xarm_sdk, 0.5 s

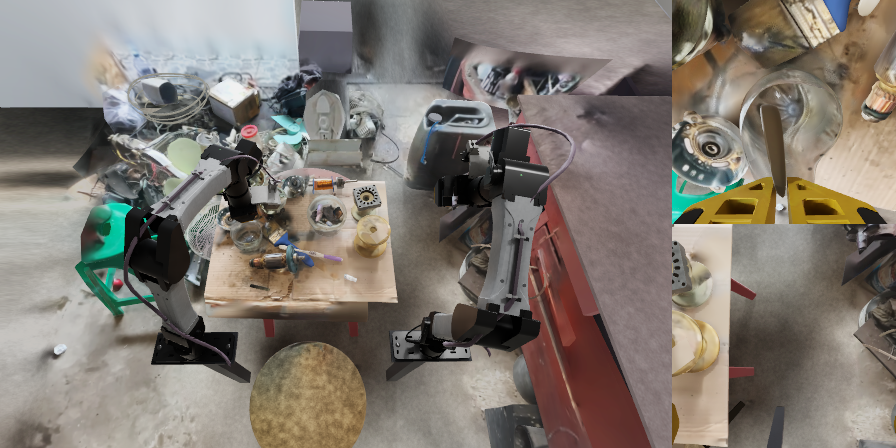R 273 -350 322, 48 1 -87, 1 -100 -1, 94. L 330 188 139, 3 2 -100, -96 -27 -3, 4. Camera -184 -35 988, 50 -3 -87, -1 -100 2
right.set_servo_cartesian([272.6, -349.7, 322.5, -179.3, -29.0, 0.3])
right.set_gripper_position(850)
left.set_servo_cartesian([329.5, 187.6, 139.4, -178.0, 0.4, -74.1])
left.set_gripper_position(32)

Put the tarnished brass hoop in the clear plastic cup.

right.set_servo_cartesian([272.7, -349.7, 322.7, -179.3, -29.0, 0.3])
left.set_servo_cartesian([312.3, 204.7, 139.9, -180.5, 0.7, -75.0])
left.set_gripper_position(0)
